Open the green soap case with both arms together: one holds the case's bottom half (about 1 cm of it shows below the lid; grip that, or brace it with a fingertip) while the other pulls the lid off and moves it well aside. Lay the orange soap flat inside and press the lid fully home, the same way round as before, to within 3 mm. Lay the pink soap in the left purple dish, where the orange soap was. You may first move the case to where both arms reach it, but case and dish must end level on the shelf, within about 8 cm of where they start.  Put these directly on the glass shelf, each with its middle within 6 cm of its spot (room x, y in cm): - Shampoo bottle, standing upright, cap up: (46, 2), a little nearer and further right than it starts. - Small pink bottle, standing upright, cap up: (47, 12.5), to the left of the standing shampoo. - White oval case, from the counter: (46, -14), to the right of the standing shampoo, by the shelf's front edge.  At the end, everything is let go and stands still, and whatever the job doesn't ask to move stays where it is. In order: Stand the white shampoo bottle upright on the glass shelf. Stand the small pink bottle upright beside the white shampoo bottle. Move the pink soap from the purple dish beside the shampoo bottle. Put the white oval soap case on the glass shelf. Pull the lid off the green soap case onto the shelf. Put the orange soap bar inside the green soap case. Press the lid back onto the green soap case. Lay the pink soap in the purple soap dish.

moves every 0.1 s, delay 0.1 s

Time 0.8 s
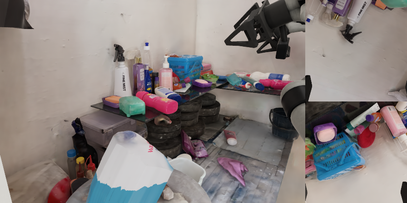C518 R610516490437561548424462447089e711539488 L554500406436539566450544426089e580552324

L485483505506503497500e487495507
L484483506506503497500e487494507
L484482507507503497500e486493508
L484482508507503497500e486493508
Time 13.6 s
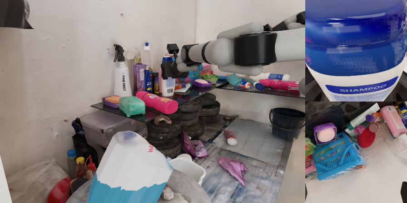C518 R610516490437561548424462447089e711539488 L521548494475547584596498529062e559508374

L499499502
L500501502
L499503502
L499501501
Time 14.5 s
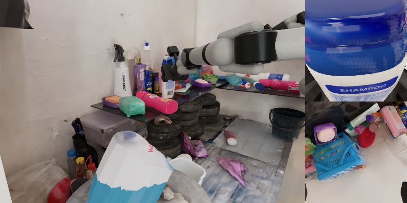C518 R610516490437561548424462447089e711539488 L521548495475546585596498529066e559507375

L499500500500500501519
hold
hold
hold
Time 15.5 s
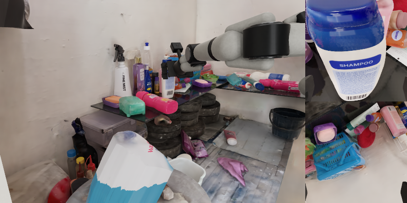C518 R610516490437561548424462447089e711539488 L524543486475546585596499529085e562502366

L503487470495497497500
L496490472491495496500e515479489
L494496472487493493500e514479498
L489493474486492493500
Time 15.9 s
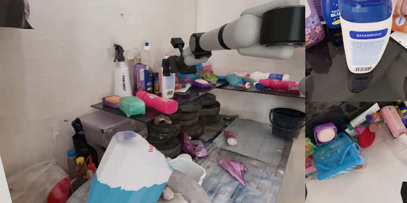C518 R610516490437561548424462447089e711539488 L522541473472559576593497536085e566496361

L491492479486493493500
L492495481486493492495
L493495481486493492495
L492494481486493492500e509485521
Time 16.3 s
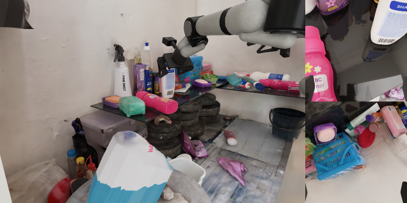C518 R610516490437561548424462447089e711539488 L517540463472576558588496547080e569491364

L492494481486493492500e511484524
L495494483487494493500
L499497488489495493500
L499499490491496494500
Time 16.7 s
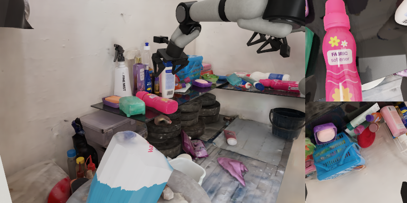C518 R610516490437561548424462447089e711539488 L513539454474588540582498557080e572487372

L501498496495498497500e509492516
L501498497496499497500e511490515
L502496497496499497500
L501495497496498497500
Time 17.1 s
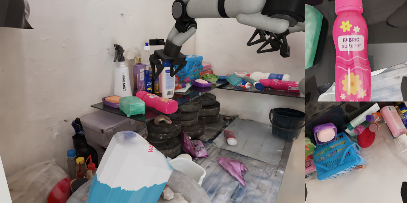C518 R610516490437561548424462447089e711539488 L512539452476592532580499560080e574485378

L500498496496498497500
L500498496496499497500
L500500496496499497500e507496515
L500500497497499497500e508496515
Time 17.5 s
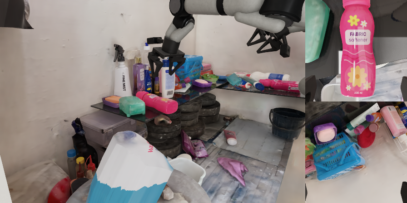C518 R610516490437561548424462447089e711539488 L511538449479594527578499563080e574485382

L502498499
L504496503
L504498502
L504500502
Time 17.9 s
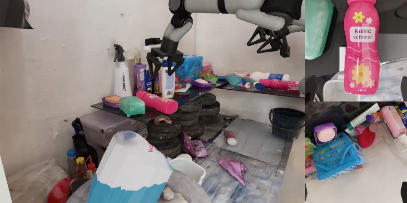C518 R610516490437561548424462447089e711539488 L510538448479595525577501563080e576484384

L504500502
L504500502
L503500501
L502499501
L502499501
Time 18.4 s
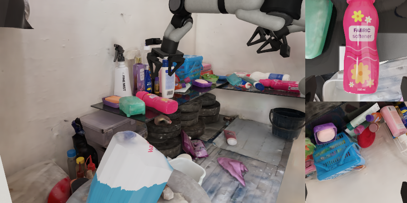C518 R610516490437561548424462447089e711539488 L510538448479595524578501563080e576484384

hold
hold
hold
hold
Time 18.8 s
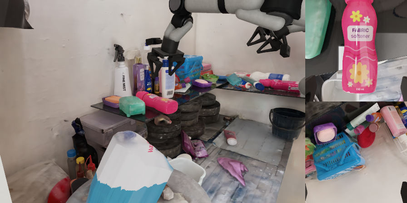C518 R610516490437561548424462447089e711539488 L511538449480595525578500563080e575485385

L497514505
L494528509500499500500
L492539512499498500500
L495529506
L495525507
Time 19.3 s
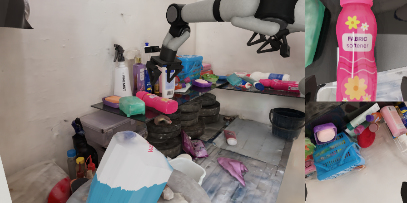C518 R610516490437561548424462447089e711539488 L510549453481595524577500563080e573488387

L491525507
L491529505e496510511
L494528504e497509511
L495519507
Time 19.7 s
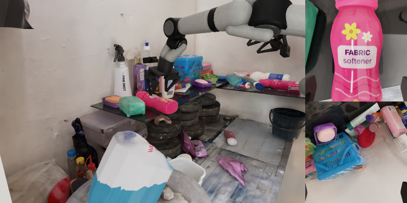C518 R610516490437561548424462447089e711539488 L507558454480595523577501564080e572491390

L496514506
L496510502
L496509502
L495508502
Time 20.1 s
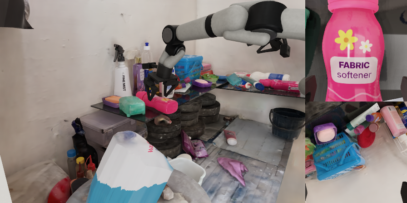C518 R610516490437561548424462447089e711539488 L507561456480595524577500564080e571493392

L495510502
L495509501
L496508501
L496508501
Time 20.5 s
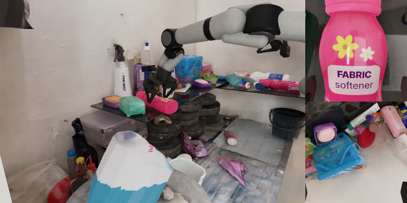C518 R610516490437561548424462447089e711539488 L506564457480595524577500564080e570495393

L495507501
L496505501
L496503500
L497501500
